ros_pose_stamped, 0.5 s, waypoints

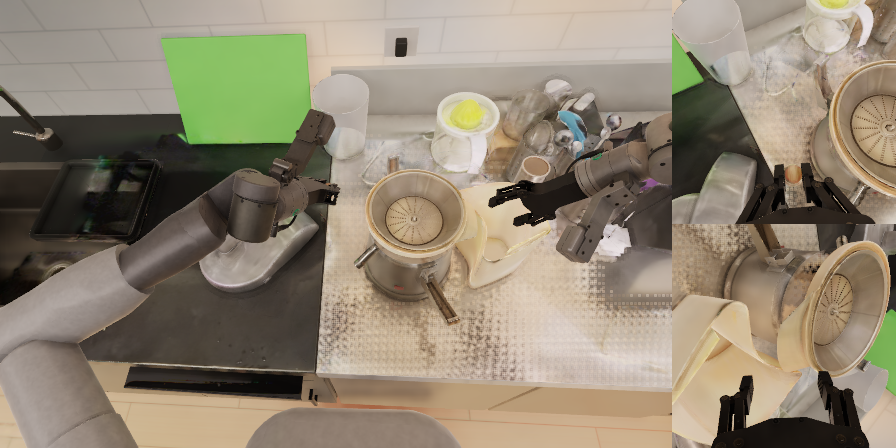R 503 -243 274, 12 59 -80, 21 77 60, 61. L 539 85 302, 65 -29 -71, -42 -91 -1, 16. Camera 99 3 911, 50 9 -86, 5 -100 -7
right_pose: {position: {x: 0.5034, y: -0.2430, z: 0.2744}, orientation: {x: 0.121, y: 0.941, z: 0.314, w: 0.024}}
right_gripper: {position: 0.0614}
left_pose: {position: {x: 0.5391, y: 0.0852, z: 0.3016}, orientation: {x: 0.902, y: -0.199, z: 0.376, w: 0.079}}
left_gripper: {position: 0.0164}

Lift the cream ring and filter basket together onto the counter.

right_pose: {position: {x: 0.5067, y: -0.2227, z: 0.2666}, orientation: {x: 0.088, y: 0.946, z: 0.310, w: 0.025}}
right_gripper: {position: 0.0616}
left_pose: {position: {x: 0.5386, y: 0.1124, z: 0.2998}, orientation: {x: 0.898, y: -0.214, z: 0.374, w: 0.088}}
left_gripper: {position: 0.0000}
